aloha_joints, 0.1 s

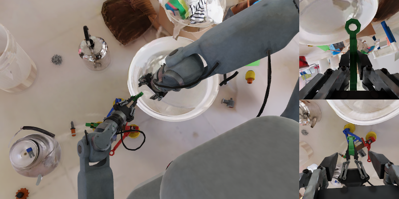R joints 70 59 -108 129 -119 32 15, 368 -39 442, 26 26 -93, -87 -35 -34, 59. L joints 75 -70 -17 -123 -156 -23 -52, 394 -3 347, 49 -69 -53, 87 36 34, 12. Camera 110 68 1198, 28 -14 -95, -44 -90 0
[1.317, -1.215, -0.305, -2.147, -2.715, -0.394, -0.900, 0.11, 1.228, 1.037, -1.882, 2.250, -2.082, 0.564, 0.262, 0.58]

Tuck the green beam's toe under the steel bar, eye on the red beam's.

[1.317, -1.215, -0.305, -2.147, -2.715, -0.394, -0.900, 0.00, 1.228, 1.037, -1.881, 2.250, -2.082, 0.564, 0.263, 0.57]
